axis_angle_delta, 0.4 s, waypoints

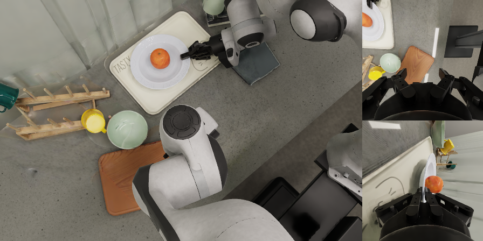R 627 -165 48, 52 74 -42, 24 34 91, 7. L 340 132 289, 0 0 -100, -100 1 0, 85. Camera 221 244 1208, 20 -19 -96, -69 -72 0

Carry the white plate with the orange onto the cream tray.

right position: -0.1 -0.1 0.0; gripper: 4.2
left position: 0.0 0.0 0.0; rotation: 0.41 -0.75 -0.51 0.1
